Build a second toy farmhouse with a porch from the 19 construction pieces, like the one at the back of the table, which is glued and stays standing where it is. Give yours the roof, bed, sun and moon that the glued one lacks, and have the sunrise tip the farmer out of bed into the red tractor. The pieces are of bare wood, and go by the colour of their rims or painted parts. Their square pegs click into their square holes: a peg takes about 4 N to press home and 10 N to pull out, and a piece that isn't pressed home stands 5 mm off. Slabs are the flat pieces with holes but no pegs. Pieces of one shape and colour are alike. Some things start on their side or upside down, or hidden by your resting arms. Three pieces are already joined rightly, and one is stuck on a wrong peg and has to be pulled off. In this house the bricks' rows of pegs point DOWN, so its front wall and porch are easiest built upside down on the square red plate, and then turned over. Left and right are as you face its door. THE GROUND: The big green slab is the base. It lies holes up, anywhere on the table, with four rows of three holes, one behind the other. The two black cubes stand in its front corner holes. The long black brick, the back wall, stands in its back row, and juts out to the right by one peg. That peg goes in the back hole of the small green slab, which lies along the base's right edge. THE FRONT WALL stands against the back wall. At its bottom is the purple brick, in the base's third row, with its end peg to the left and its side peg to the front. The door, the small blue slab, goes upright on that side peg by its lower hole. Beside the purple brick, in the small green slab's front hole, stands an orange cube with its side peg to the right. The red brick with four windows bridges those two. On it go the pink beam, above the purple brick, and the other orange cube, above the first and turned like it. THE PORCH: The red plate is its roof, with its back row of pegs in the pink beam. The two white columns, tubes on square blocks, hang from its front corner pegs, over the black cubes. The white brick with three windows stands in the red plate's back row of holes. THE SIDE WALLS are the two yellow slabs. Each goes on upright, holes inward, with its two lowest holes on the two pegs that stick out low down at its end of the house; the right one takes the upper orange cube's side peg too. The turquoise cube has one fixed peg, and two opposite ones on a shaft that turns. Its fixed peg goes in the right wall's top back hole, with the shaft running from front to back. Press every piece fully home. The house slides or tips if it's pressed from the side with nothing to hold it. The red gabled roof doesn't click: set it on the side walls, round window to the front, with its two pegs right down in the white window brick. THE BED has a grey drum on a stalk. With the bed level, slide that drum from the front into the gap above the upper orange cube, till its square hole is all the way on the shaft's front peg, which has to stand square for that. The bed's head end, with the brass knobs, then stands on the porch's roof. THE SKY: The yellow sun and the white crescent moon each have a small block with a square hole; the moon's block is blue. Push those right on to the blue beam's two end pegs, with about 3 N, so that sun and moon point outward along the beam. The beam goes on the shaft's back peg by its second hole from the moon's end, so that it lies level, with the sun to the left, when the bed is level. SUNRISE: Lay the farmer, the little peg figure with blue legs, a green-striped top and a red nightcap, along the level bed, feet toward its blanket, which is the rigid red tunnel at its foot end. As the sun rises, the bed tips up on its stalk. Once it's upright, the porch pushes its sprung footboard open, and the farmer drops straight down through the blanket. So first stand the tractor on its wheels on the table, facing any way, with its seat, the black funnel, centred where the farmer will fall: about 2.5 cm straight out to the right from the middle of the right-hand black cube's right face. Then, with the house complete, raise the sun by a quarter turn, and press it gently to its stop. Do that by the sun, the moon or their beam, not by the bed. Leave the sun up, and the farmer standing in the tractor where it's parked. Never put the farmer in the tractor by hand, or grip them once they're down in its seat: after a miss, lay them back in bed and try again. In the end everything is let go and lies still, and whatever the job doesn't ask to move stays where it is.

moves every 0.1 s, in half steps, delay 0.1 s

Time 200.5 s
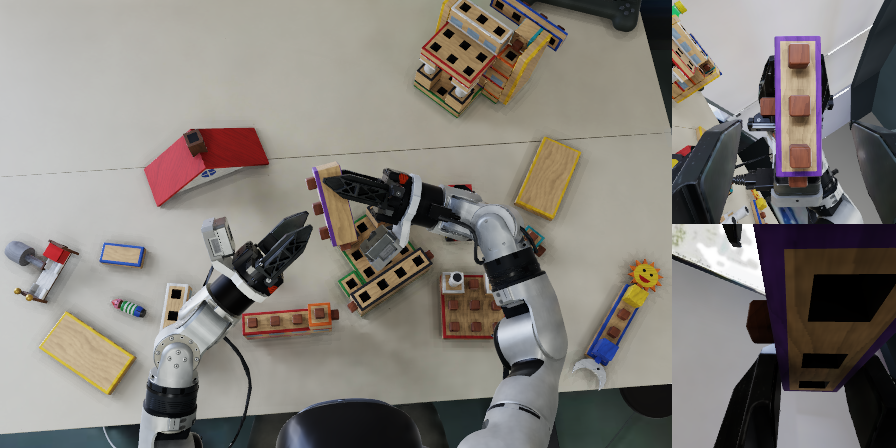C572 R498676323405475518511417446031e561687277 L494682312571468562511417445061e449710242

L508512495
L508512495
L506510496
L504506496
L502504498
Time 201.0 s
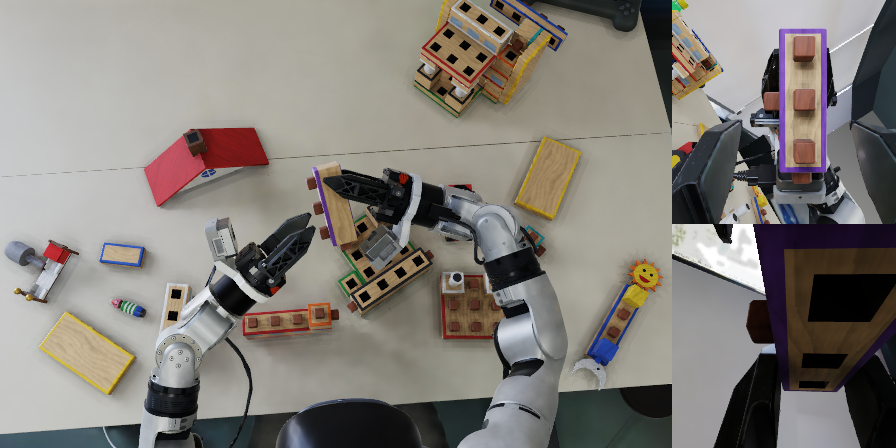C572 R499676323405475518511417446031e561687277 L495683312572469562512417446061e449710242

hold
hold
hold
L512494505
L523488514502498500500
L529486520
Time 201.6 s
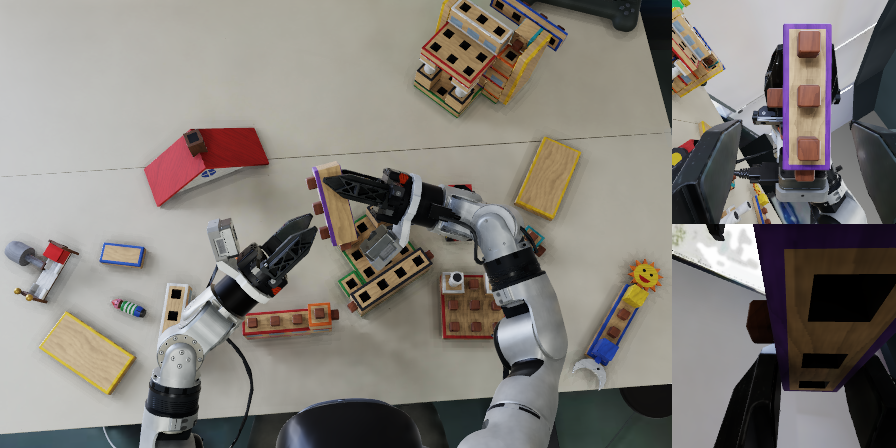C572 R499676323405475518511417446031e561687277 L496683313572470562512417446061e450710243

L525488520
L521492520
L517496517e527506518
L515496515e529506516
L511498515
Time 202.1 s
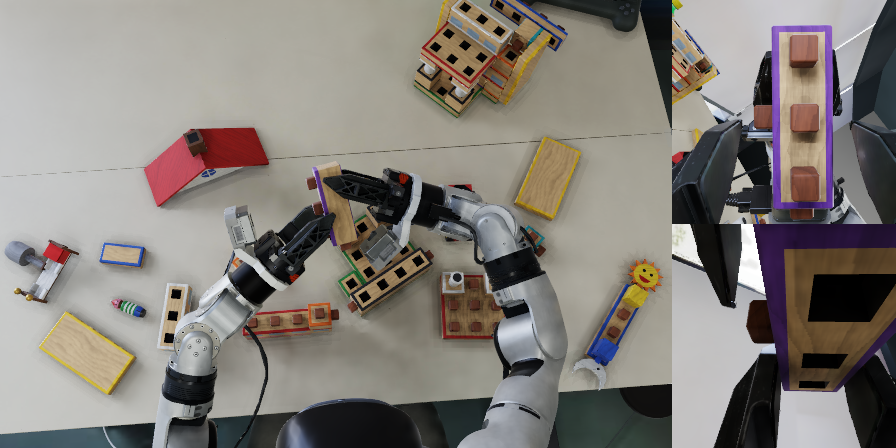C572 R499676323405475518511417446031e561687277 L501681315572469562512417445061e453711247

L505498512
L507496511
L511494511
L509496509
L508498507
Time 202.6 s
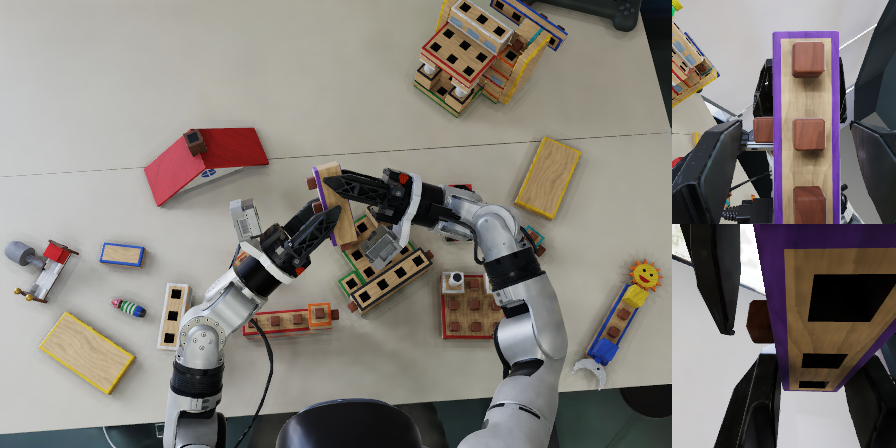C572 R499676323405475518511416446031e561687277 L502680317572469563512417445061e456711249

L504500504
L504498502
L504498502
L504498502498500500467
L504500502498500500467
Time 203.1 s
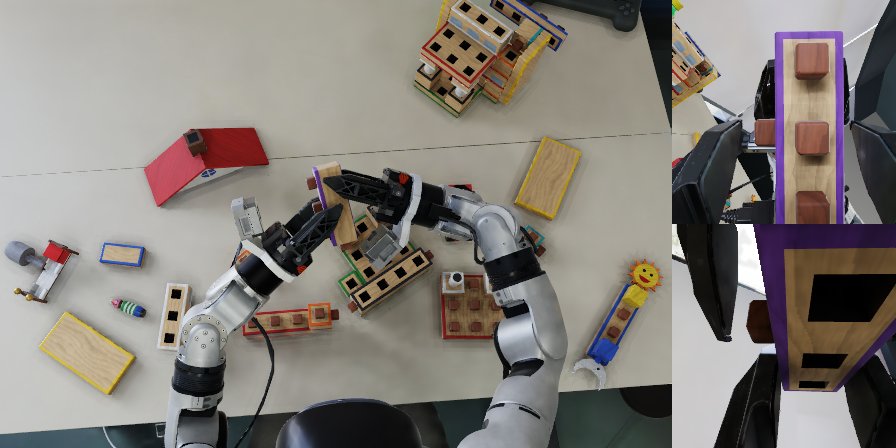C572 R499676323405475518511416446031e561687277 L503680318572470563513417446049e456711249

L502500500500502500479
L502498500500502498487
L502498500500502498487e510502501
L500498498500500498487
hold
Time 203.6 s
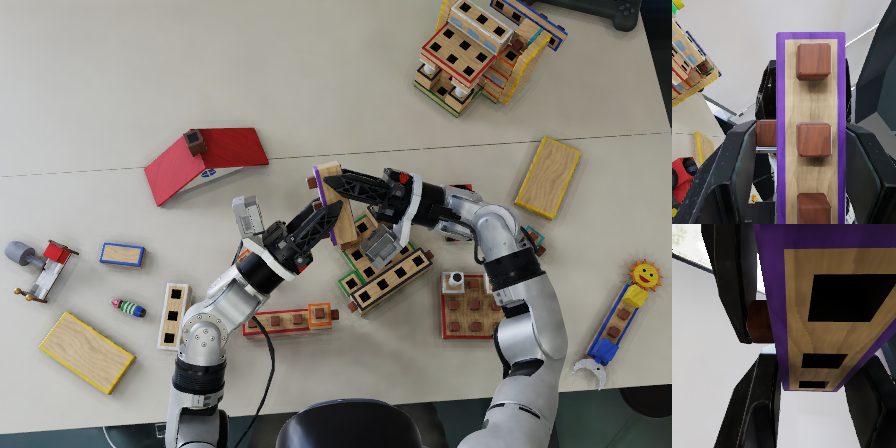C572 R499676323405476519511416446031e561687277 L503681318572470563513417446042e457711250

hold
hold
hold
R498500498500500500514
R498500498500500500514
R500502500500500500510
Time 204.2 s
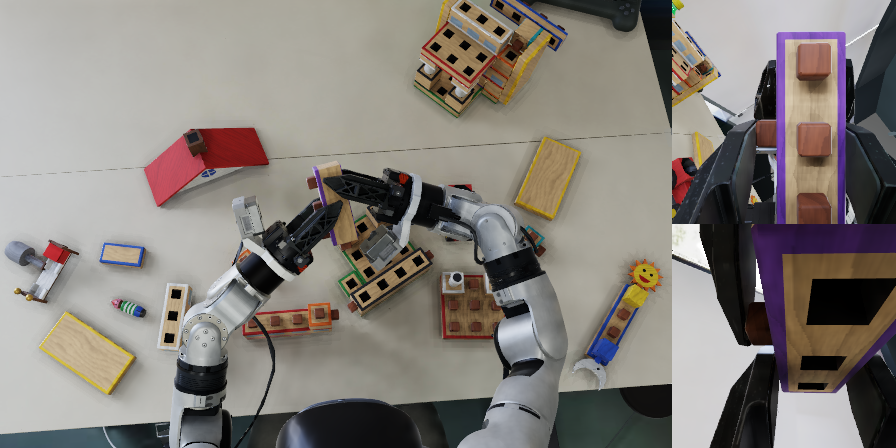C572 R498676323405475518512417446038e561687277 L503680318572470563512417446042e457711250

R504504504
R504506504
R502504502
R500504502
R502504502
hold
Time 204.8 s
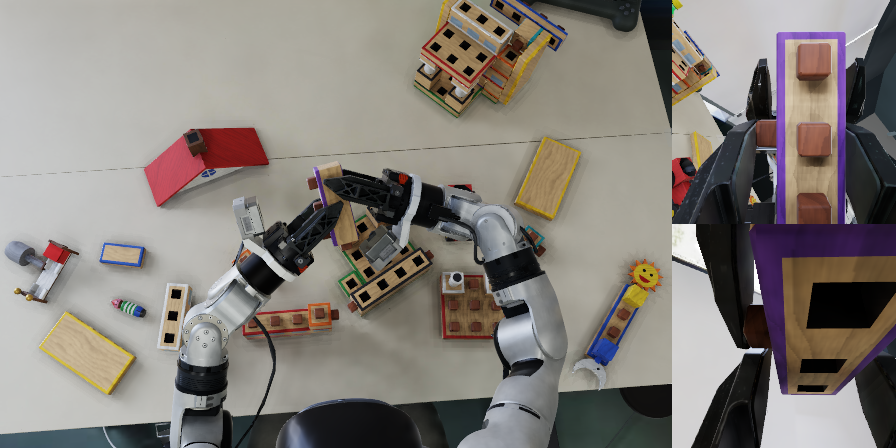C572 R498676323405475518512417446044e561687276 L503680318572469563512417446042e458712250

hold
hold
R518506497
R539510493
R551516490
R551516486
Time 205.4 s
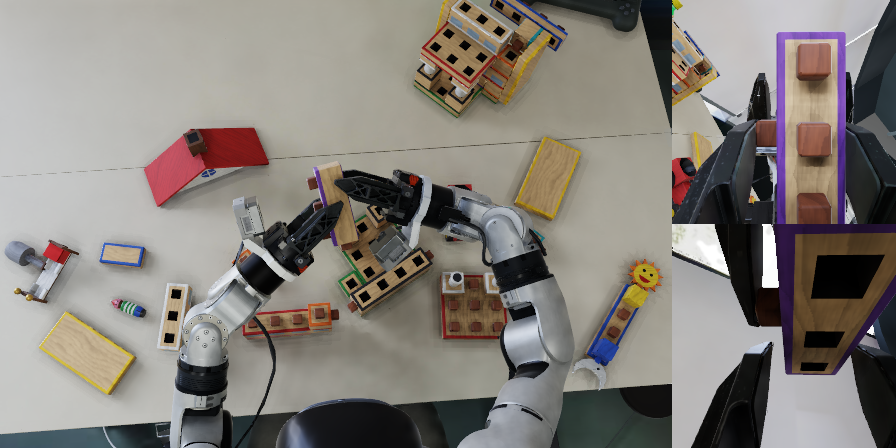C572 R504677322405475519511417446044e563687275 L503680318572470563512417446042e457712249

R529510488 L490500473502502506490
R513506493 L480500444503504510490
L480498442501506508490
L489496453507514515490e479496484
L493502465510518525490e472486504
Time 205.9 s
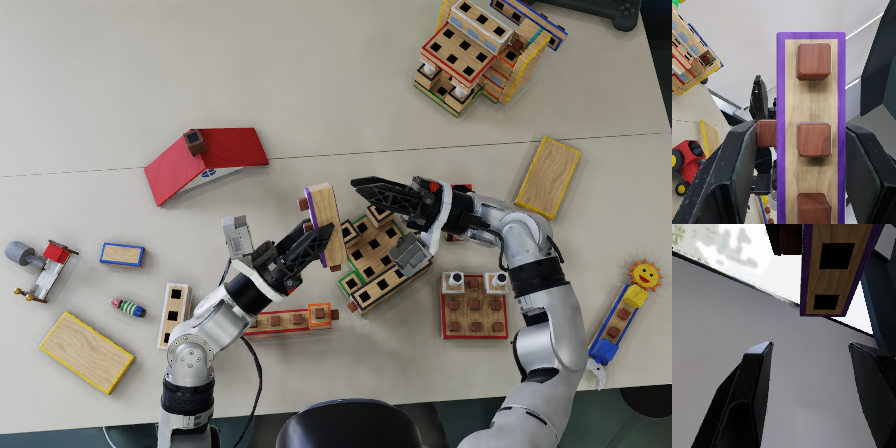C572 R508678321405475518511417446044e566687274 L500681311574473561516418445042e453712244

L491512465511522535490
L489514465511522537490
L489514463511522535490
L489514463512522533490
L489518463514522533490
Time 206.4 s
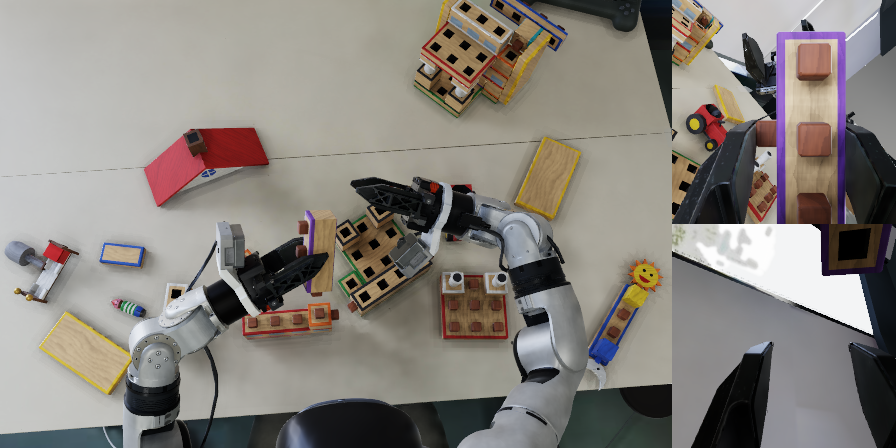C572 R508679321405475518511417446044e566687273 L497684302589492545527430433042e444706245

L485522465513520535490
L482522467513518537490
L482520469513518537490e474472504
L482522469513518537490e478472502
L480524468513518537490
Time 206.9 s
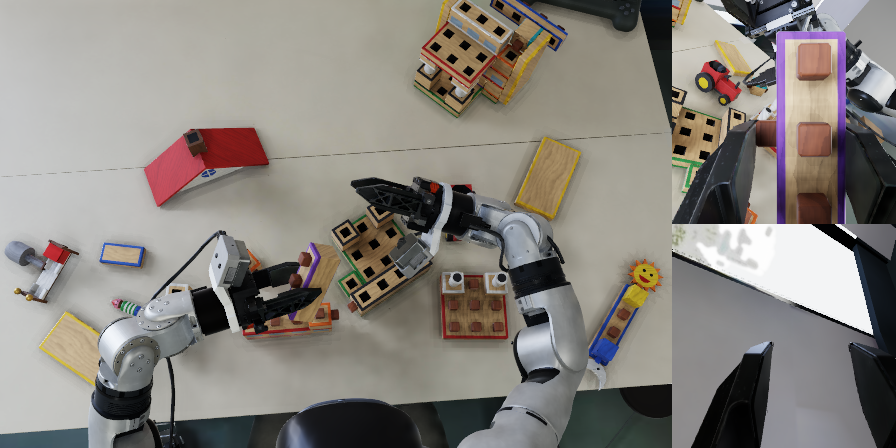C572 R508679321405475518511417446044e566687273 L495689293595513529532446422042e436699245

L478526470513516537490
L478526470513516537490
L480526470513518537490
L480528470511518539490
L480528474513518537490
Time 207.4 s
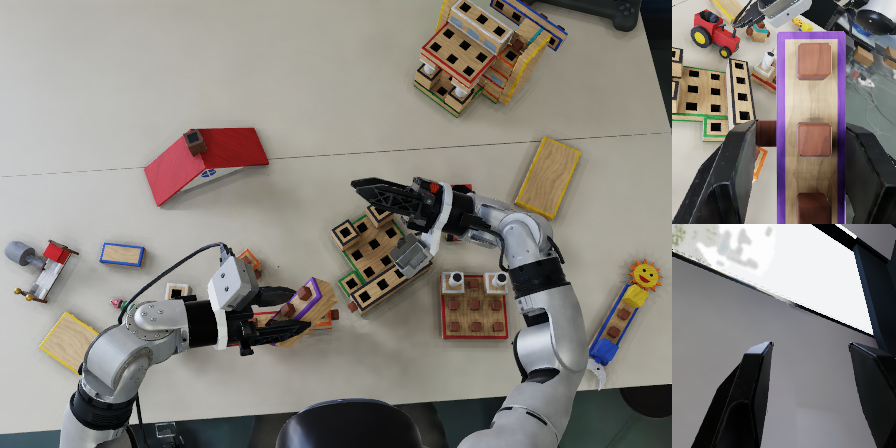C572 R508679321405475518511417446044e566687273 L492694286592535518532462413042e431693244

L480528476513516537490
L480528478513516537490
L480526478513516537490
L479526482515516537490
L479526484515516537490
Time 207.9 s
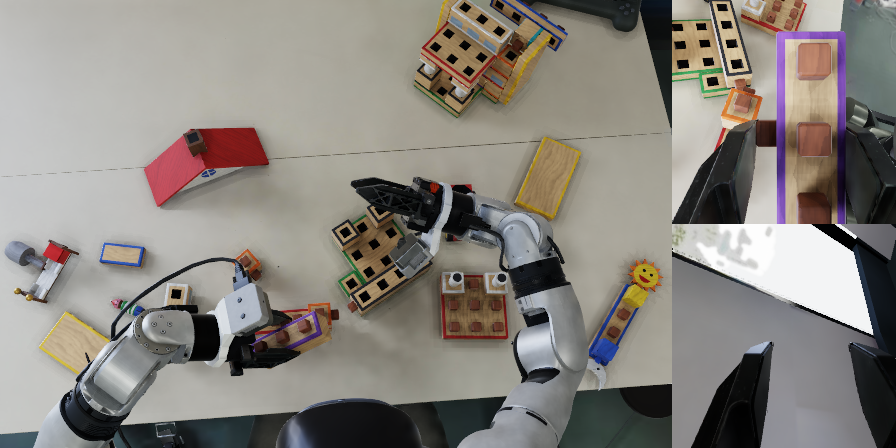C572 R508679321405475518511417446044e566687273 L489701278580559508525478406042e428685244

L479524486515516537490
L479526486513516537490
L479526490513516537490
L479526492513514537490
L478526498510508527490
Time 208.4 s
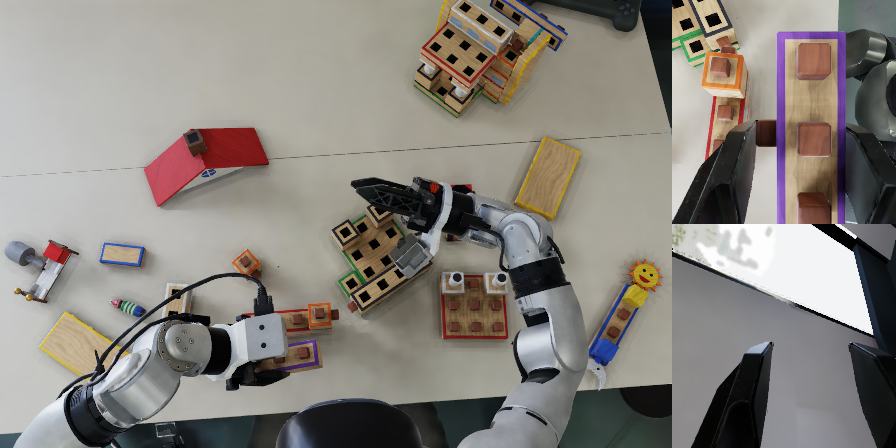C572 R508679321405475518511417446044e566687273 L486706273562578504512495401042e426678245

L480526501505502516490e495478492
L481520507503498510490e493480485
L485514509504498506490
L489514509504498504490
L487514513506498504490
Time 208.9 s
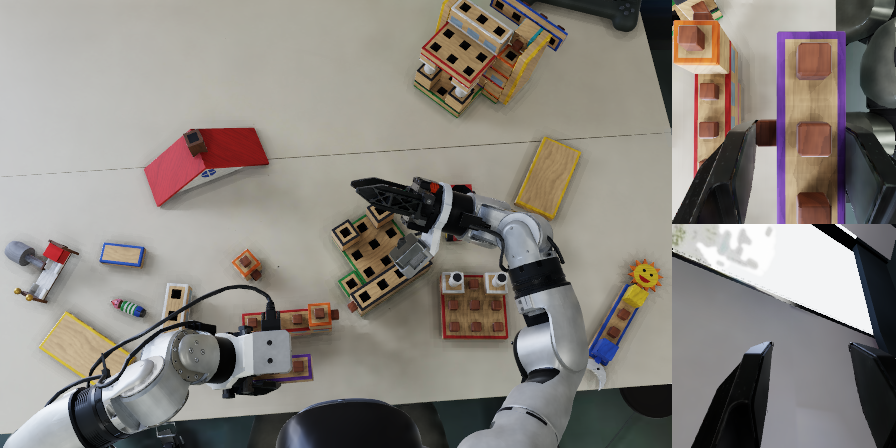C572 R508679321405475518511417446044e566687273 L483711271553585502507498400042e426674245

L485514511506498506490
L487510513506496504490
L491504511504496502490
L493500514502494502490e498488498
L491498513502494502490e498488498
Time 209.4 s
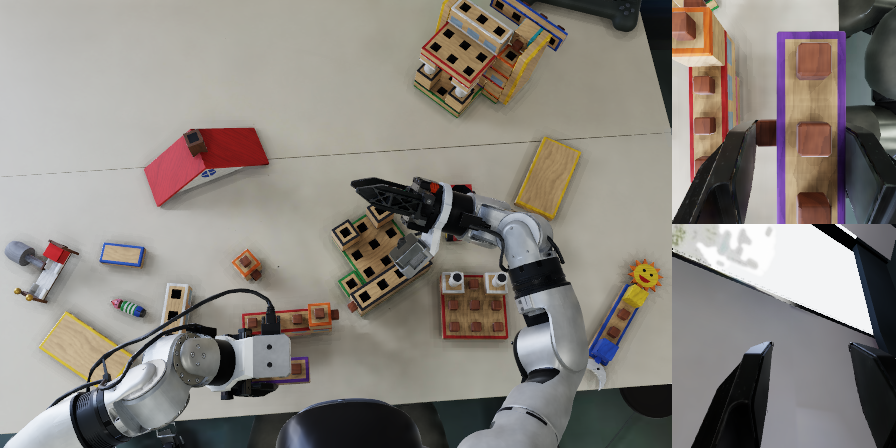C572 R508679321405475518511417446044e566687273 L482713271551586503505500400042e425674243

L493498512502494500490
L495500512500494500490
L495496514
L495498510
L496502504
